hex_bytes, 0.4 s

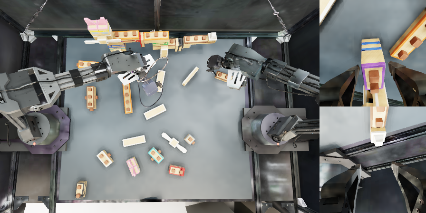R 351 739 198, 51 85 -12, 32 -6 95, 48. L -92 803 246, -11 98 14, -80 0 -60, 48. Camera 850, 2 99 11, 100 -2 0

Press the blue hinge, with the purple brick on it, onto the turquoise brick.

8008008008008008001867F67F88037FF808803FFF
